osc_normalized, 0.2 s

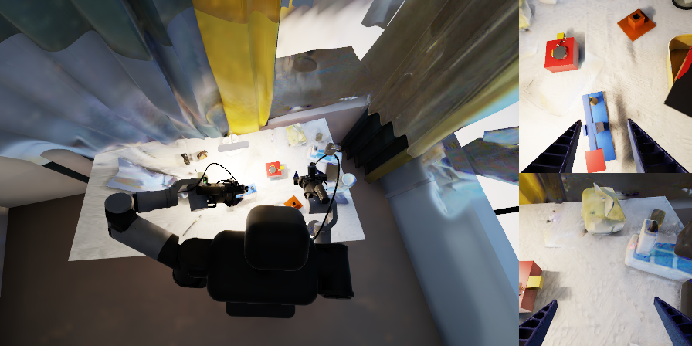R 442 -227 102, 80 11 -59, 15 -99 3, 103. L 296 99 176, 22 -61 -76, -97 -16 -16, 53. Camera 42 21 1297, 30 0 -95, 3 -100 1

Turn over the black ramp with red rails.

[0.000, 0.000, 0.000, 0.000, 0.000, 0.000, -1.00, -0.100, -0.106, -0.012, 0.070, 0.035, -0.133, -0.03]
